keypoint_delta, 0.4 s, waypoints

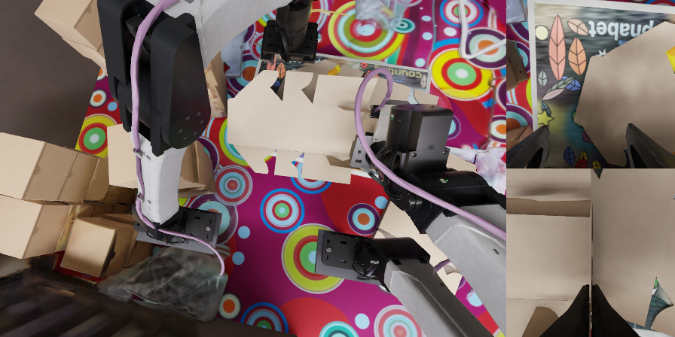R 221 478 158, 8 82 57, 99 0 -13, 2. L 49 450 358, 3 98 18, 99 0 -15, 63. Camera 756, -7 98 20, 100 8 0

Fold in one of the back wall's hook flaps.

R500500500505501498496501499 L499498485501503483492502484
